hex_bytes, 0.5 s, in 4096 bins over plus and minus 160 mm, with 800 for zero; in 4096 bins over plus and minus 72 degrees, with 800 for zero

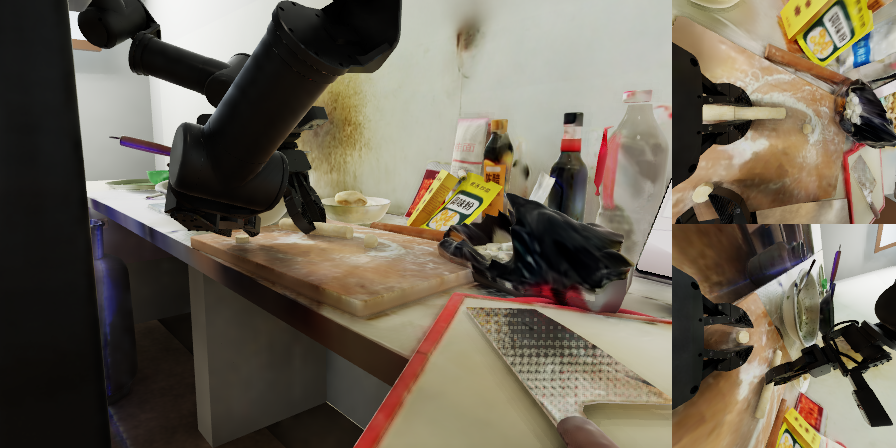R -173 160 833, 7 42 90, 100 1 -8, 33. L -45 169 919, 41 86 -29, -58 -1 -82, 23. Camera 208, 0 18 98, 100 0 0

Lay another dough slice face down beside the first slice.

93BAB77DB6C4695B5DA99800800800800800800CDD
